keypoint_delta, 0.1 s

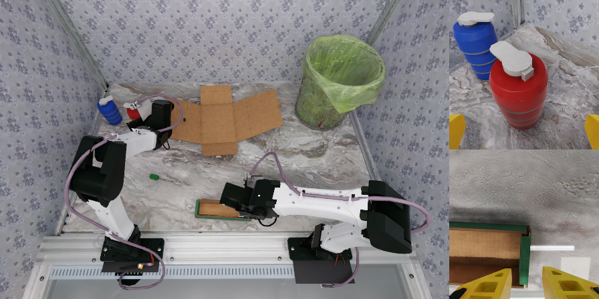R 85 781 230, 1 97 26, 100 -1 -2, 23. L -318 737 578, -60 40 69, 76 2 65, 93. Camera 853, -1 87 50, 100 1 0

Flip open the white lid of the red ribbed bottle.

R500500500496500500505500500 L500499503498497502494496494
